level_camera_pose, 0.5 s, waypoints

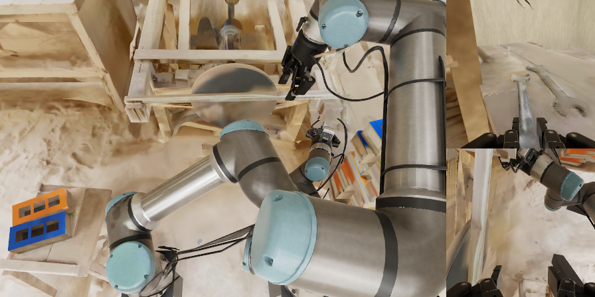R 178 535 537, -21 98 -4, 18 -1 -98, 60. L 433 904 666, 39 39 84, 91 0 -42, 25. Camera 937, 0 84 54, 100 0 0
R545634384479598496518499402060 L608726417539539584591500458025

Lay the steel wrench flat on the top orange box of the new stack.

L606723415545536582587501452010
